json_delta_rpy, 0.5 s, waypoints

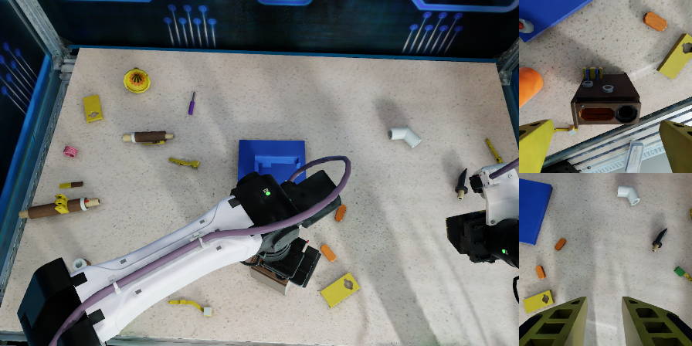R 245 -286 225, 55 12 -83, 24 -97 1, 27. L 200 12 140, 1 -7 -100, -45 -89 5, 90. Camera 34 34 826, 43 1 -90, 4 -100 1

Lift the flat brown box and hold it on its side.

{"right": {"position": {"x": 2.6, "y": 3.6, "z": 1.3}, "rotation": {"roll": 0.7, "pitch": -0.9, "yaw": 1.0}}, "left": {"position": {"x": -3.7, "y": -2.1, "z": -14.9}, "rotation": {"roll": 1.1, "pitch": 1.6, "yaw": 0.0}}}
